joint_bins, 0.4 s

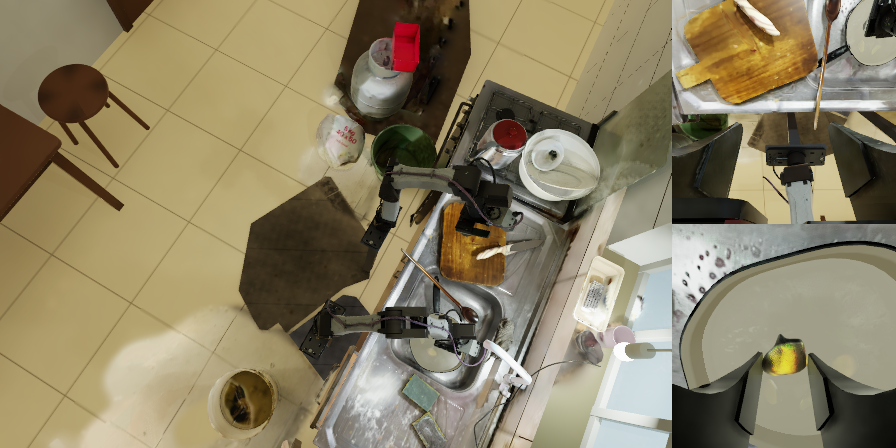R joints 28 142 86 -12 9 21, 424 -22 -84, 39 3 -92, 9 -100 0, 44. L joints 11 85 111 -88 5 9, 270 271 355, 48 0 -88, 1 -100 0, 87. Camera 111 -330 1638, -16 28 -95, 87 49 0

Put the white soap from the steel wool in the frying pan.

128 128 128 128 128 128 177 128 128 128 128 128 128 255
